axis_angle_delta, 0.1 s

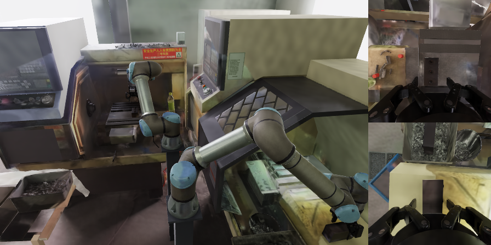R 729 -464 269, 0 0 -100, -6 100 0, 88. L -295 997 379, -1 1 -100, -100 -1 1, 83. Camera -108 -1063 1223, 13 88 -47, 99 -14 0

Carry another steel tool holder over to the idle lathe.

right position: 0.0 0.0 -1.1; rotation: -0.12 0.95 0.28 0.1
left position: 0.0 0.0 0.0; gripper: 8.4
